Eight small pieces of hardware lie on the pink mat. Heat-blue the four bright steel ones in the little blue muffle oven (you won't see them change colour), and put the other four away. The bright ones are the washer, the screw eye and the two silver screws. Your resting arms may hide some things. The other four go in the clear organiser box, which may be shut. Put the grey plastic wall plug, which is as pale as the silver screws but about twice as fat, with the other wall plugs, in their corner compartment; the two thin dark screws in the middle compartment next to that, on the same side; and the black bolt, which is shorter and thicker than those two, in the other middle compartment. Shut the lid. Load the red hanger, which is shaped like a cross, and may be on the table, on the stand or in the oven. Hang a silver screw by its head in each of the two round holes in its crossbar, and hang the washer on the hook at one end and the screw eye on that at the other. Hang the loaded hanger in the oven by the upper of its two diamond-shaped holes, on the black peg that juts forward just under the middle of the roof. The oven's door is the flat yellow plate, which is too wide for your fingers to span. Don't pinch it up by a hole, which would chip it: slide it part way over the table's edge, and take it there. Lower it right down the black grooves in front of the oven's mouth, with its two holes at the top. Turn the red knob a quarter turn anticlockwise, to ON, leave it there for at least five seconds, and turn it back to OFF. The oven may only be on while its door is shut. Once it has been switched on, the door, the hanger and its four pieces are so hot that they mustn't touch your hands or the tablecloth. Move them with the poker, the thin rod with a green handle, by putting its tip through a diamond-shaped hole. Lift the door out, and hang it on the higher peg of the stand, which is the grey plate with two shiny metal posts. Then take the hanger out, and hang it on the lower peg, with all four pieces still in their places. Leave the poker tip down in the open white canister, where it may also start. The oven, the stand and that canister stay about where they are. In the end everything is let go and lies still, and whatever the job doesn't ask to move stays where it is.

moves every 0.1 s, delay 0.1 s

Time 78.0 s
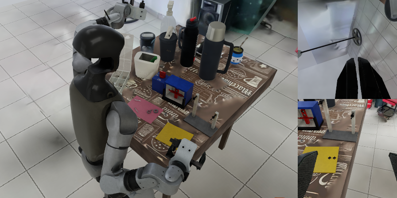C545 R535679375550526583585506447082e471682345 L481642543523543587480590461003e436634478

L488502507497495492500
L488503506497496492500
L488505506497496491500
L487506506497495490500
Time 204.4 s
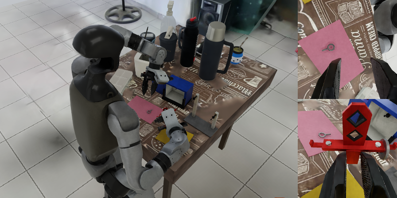C545 R518697425484527595594474523014e493682348 L498689445477588458416460463035e467631468

R513500491498508508490 L501504501504509495500
R514500491497508508490 L500504501504510495500
R515499491498508508490 L501505502504512494500
R515499490497508509490 L501506502505513494500e501495497
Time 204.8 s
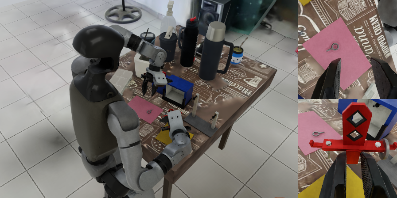C545 R522697422490528596598485515014e493681347 L498690445477591464410467472035e467630468

R515499490497508509490 L501507502506515493500e501495497
R515500489497509509490e499499498 L500509502506518492500
R513500490498508508490e498500499 L500512502506520492495
R511499491498507507490 L501513502507520491495
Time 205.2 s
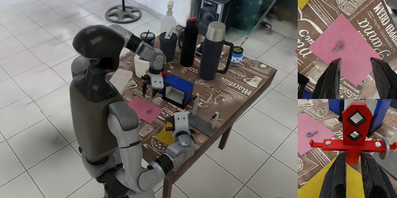C545 R527697420496529595600496505014e493680346 L498693445479594474404476489034e467629467

R507499494499504504490 L501514502507520491500
R504500496 L500515501506520491500
R502500496 L500510501504513494500
R502500496 L500510501504511495500
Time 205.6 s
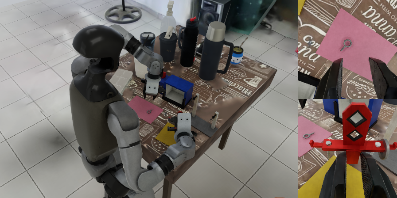C545 R529697419498530595600501502014e493681346 L498697446485598485401486510031e467629467

R502500497 L500511501504511495500
R502499497 L500512501504513495500
R502499497 L500512501504512496500
R502499497 L500511501503510496500
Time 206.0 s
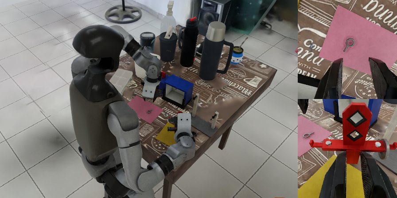C545 R529697418498530595600501501014e493681346 L498700446489599492403491523031e468630467

R502499497 L500510501503508496500
R502499497 L500509501502507497500
R502500498 L499507501502506498500
R501501498 L499507500501505498500
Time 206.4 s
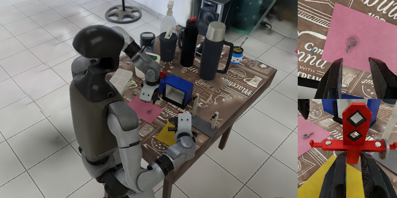C545 R529697418499530595600501501014e493680346 L499703446493600496405495532031e468631467

L499507500501505498500
L499507500501505498500
L499507500501505498500
L499507500501504499500
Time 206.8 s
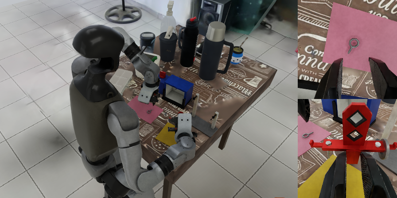C545 R529697418499530595600501501014e493680346 L499705447496600497407497537031e469632467

L499506500501504499500
L499506500501503499500
L499507500501503499500
L499507500501503499500
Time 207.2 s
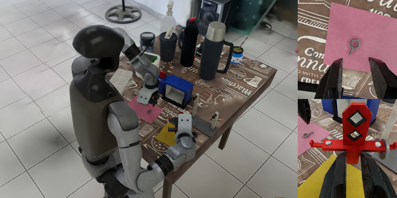C545 R529697418499530595600501501014e493680346 L499707446497600499409498541031e469632467

L499507501501503499500
L499506501
L499505500
L499503500
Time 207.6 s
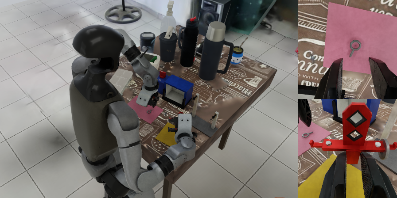C545 R529697418499530595600501501014e493680346 L499709447498600500410498543031e470633467

hold
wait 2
L500507500
L500512500
L500514501501499499500
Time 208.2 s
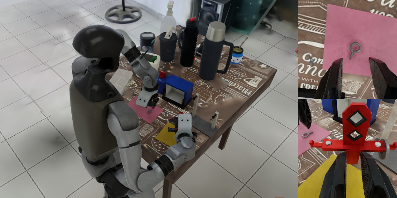C545 R529697418499530595600501501014e493680346 L499710446498600499410498544031e470634467

L501510502
L500509501
L500509500
L500507501
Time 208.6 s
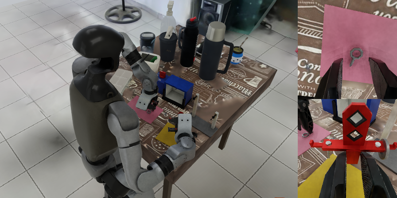C545 R529697418499530595600501501014e493680346 L499714446498600500410499543031e471637466

L501506501
L500507501
L500505501
L500502501
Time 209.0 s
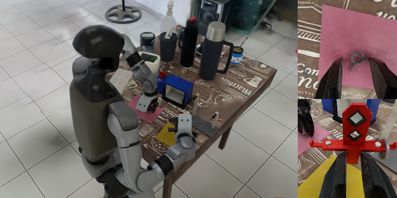C545 R529697418499530595600501501014e493680346 L499716446499600500410499543030e472638466

L500502501500499500482
L500502501500499500482
L500502500500500500489
L500502500500500500495
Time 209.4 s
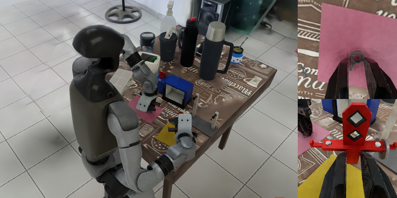C545 R529697418499530595600501501014e493680346 L499716446498600500410498543017e472638466

hold
hold
L499493500500500500506
L499485500
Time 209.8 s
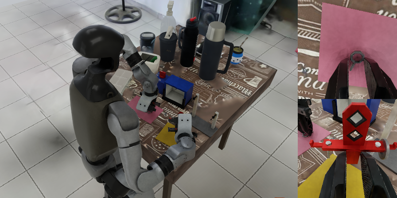C545 R529697418499530595600501501014e493680346 L499716446498600500410499543017e472638466

L499481499
L499483497
L498490497
L498495498
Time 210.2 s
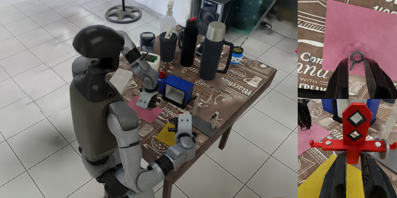C545 R529697418499530595600501501014e493680346 L499711447499600501410499543017e471635466

L499498498
L500499498
L500499498
L500499499
hold
L500499499
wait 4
R496499505 L500498499498498499500
R493500510 L500498499497496499500
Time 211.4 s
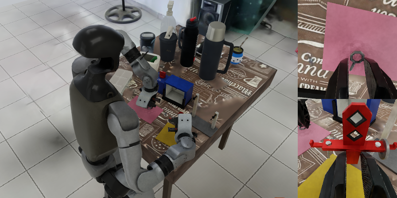C545 R529697418499530595600501501014e493680346 L499710447499600500410499543017e470634467

R489500514 L500499499496495498500
R487501515 L501500499495496498500
R489500513 L500500499496497498500
R490500513 L499500498496497499500
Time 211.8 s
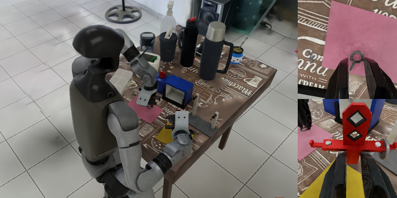C545 R527697421500531595600500500014e492681347 L499710447501600496408502538017e468634468

R489500514 L499500498496496499500
R487499516 L500501498495495498500
R486499516 L500501498495496498500
R486499516 L499500498495496498500
